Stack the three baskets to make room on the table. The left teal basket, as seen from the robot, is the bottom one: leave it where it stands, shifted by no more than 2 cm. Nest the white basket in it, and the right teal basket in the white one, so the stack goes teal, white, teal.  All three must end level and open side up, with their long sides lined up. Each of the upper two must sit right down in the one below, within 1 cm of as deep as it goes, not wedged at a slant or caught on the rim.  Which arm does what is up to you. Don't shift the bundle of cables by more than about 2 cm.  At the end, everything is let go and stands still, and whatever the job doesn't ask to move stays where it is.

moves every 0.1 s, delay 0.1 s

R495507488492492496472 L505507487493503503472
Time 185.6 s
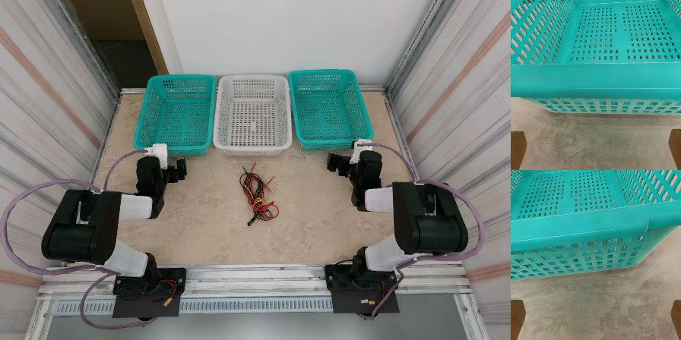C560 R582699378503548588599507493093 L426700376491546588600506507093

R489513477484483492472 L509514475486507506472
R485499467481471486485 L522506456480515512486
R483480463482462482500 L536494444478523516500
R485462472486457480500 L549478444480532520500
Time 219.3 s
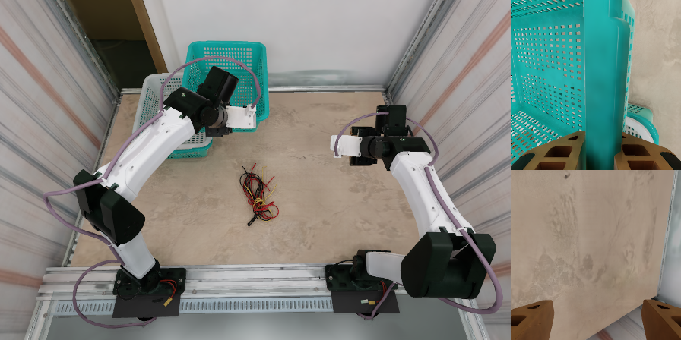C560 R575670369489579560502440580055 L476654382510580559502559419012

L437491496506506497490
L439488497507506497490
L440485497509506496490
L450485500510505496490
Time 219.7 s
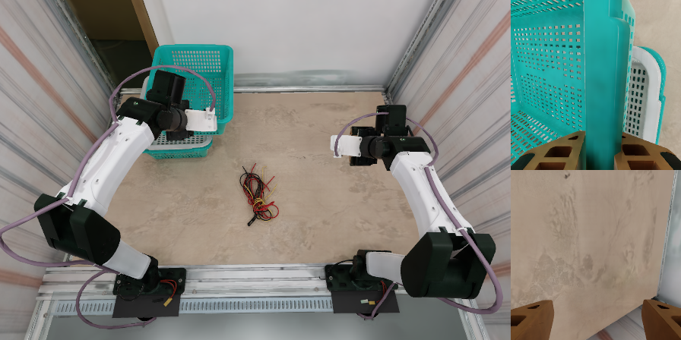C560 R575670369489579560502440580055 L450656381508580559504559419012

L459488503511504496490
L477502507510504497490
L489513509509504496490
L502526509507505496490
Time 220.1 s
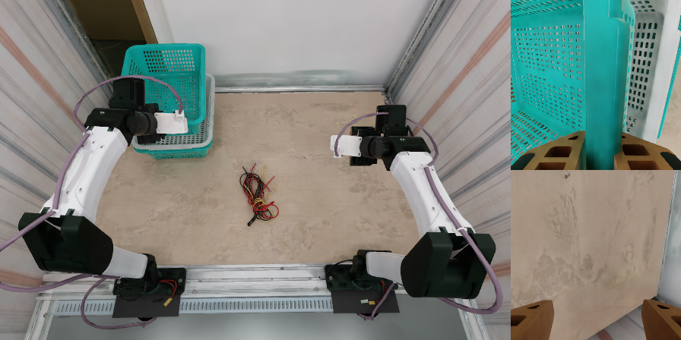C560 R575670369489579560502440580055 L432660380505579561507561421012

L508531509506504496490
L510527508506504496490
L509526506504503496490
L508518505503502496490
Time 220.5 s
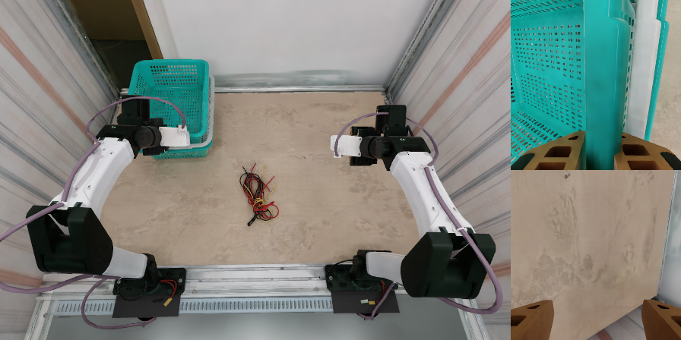C560 R575670369489579560502440580055 L431673380507580560505560420012

L507514504501501496490
L507509503500501496490
L507507503500501496490
L507506502500501496529
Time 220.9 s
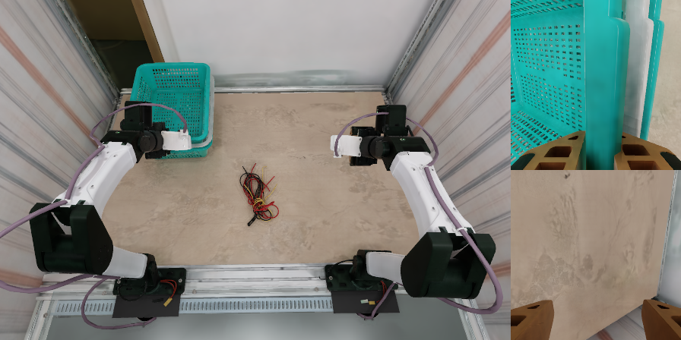C560 R575670369489579560502440580055 L432677380507579561505560420012

L507506502500501496529
L507507501499501496521
L507510497497501496500
L507510497497501496500
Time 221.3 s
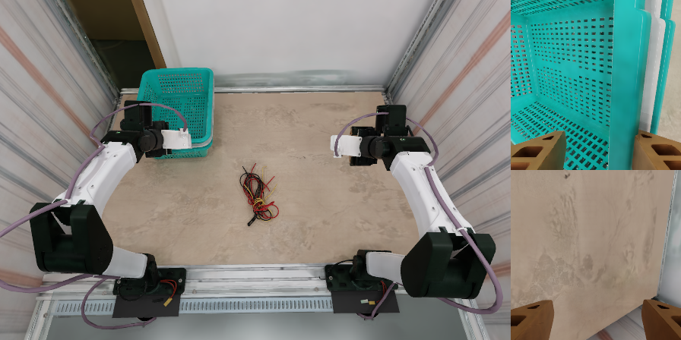C560 R575670369489579560502440580055 L432676381507578563505562422039

L506509497497501497500
L505507492497500497526
L503505487497500498526
L502507480498500499513
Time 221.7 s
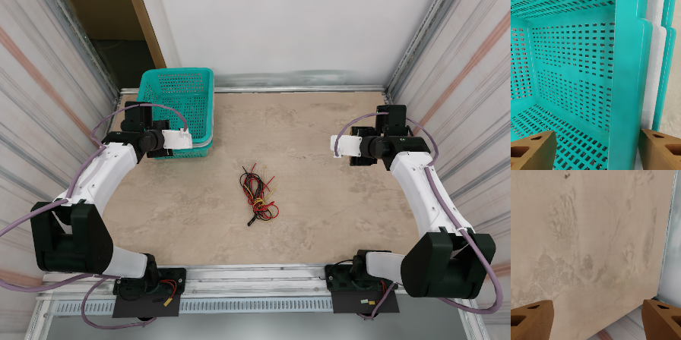C560 R575670369489579560502440580055 L433676382509577563506563422052

L503506475501500500500
L503509478
L503511486503501500500
L502512492501501501500
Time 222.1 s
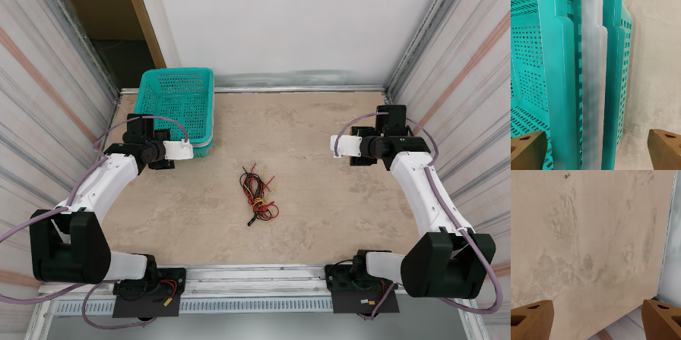C560 R575670369489579560502440580055 L433683375510578561507561421065

L501513491498500501500
L500505486495500501500
L500501481491500501500
L500484475490500501500
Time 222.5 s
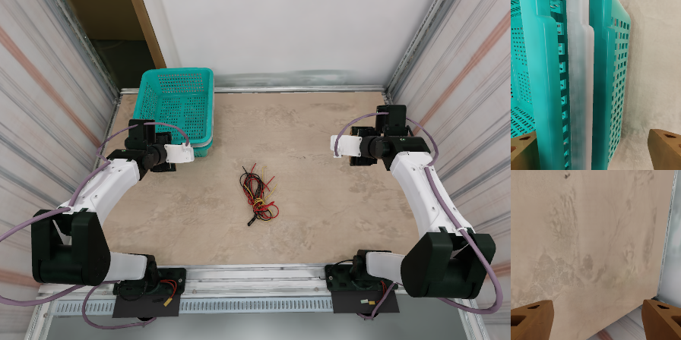C560 R575670369489579560502440580055 L433685375510577563508563422065

L500467470489500502500
L500451466492500501500
L501441464495500501500
L501450469498501501500
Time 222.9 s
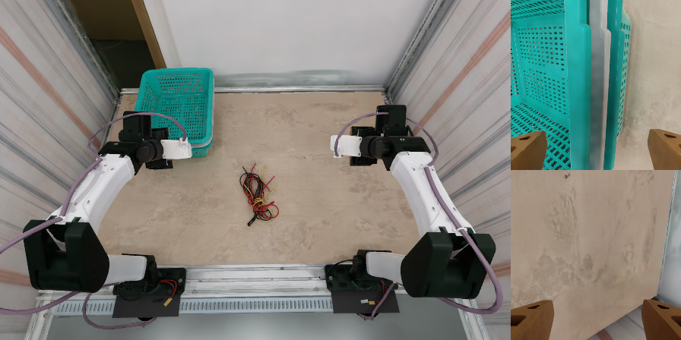C560 R575670369489579560502440580055 L433675373510578561508561421065

L502463475499501501500
L501483479496501501500
L501493482495501501500
L501494484496500501500
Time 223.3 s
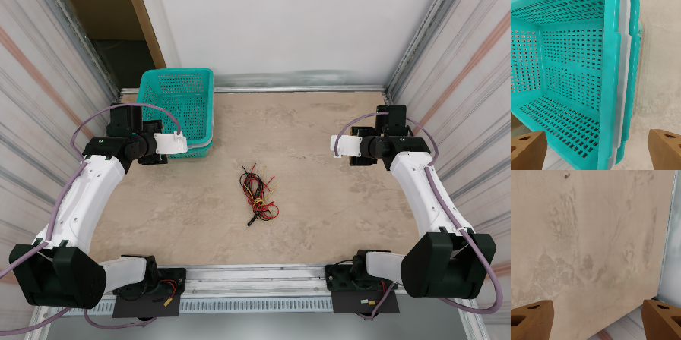C560 R575670369489579560502440580055 L433664370511576564508563423065

L501493486497501501500
L501492487497501501500
L501493487497501502500
L501493488
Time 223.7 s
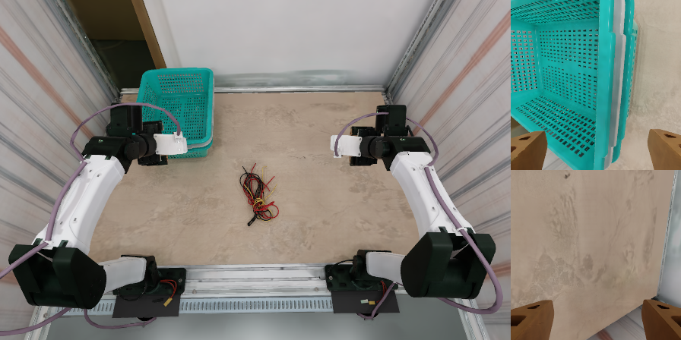C560 R575670369489579560502440580055 L434664369511577562508562422065

L500496490
L498500493
L497503496
L498503499
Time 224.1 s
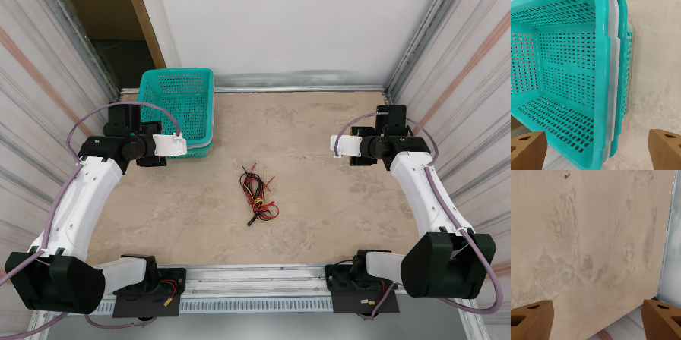C560 R575670369489579560502440580055 L434662366511578561507561421065

L498502501
L498501501
hold
hold
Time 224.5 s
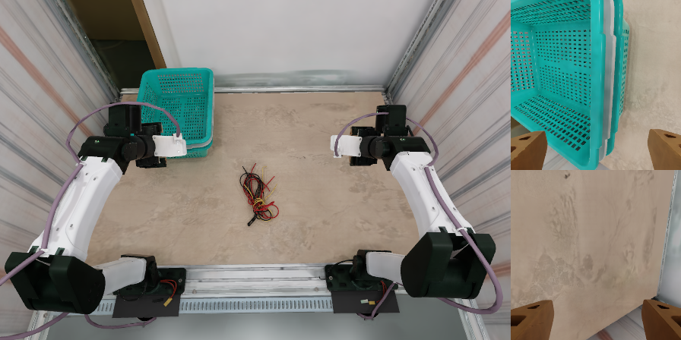C560 R575670369489579560502440580055 L434663366510579561507560420065

hold
hold
hold
hold
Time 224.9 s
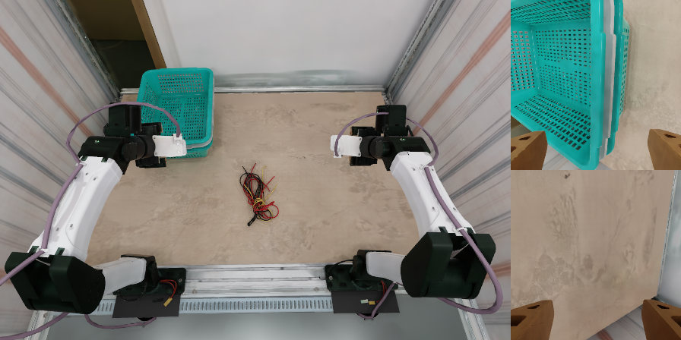C560 R575670369489579560502440580055 L434663366510579561506560420065

hold
hold
hold
hold
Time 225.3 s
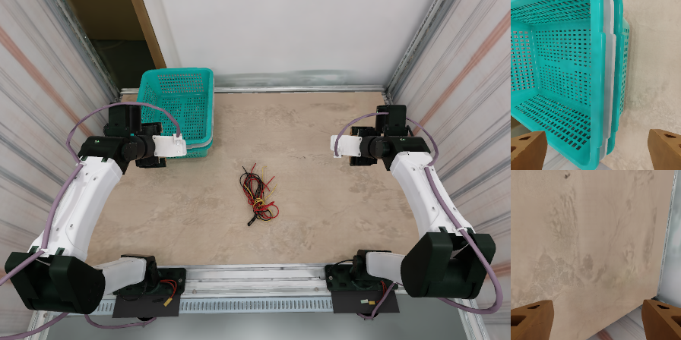C560 R575670369489579560502440580055 L434663366510579561506560421065

hold
hold
hold
hold
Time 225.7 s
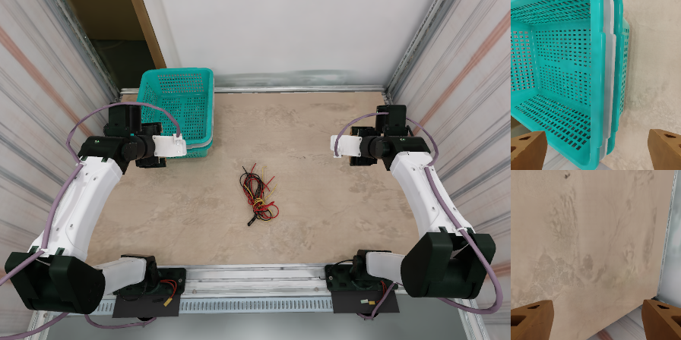C560 R575670369489579560502440580055 L434663366510579561506560421065

done
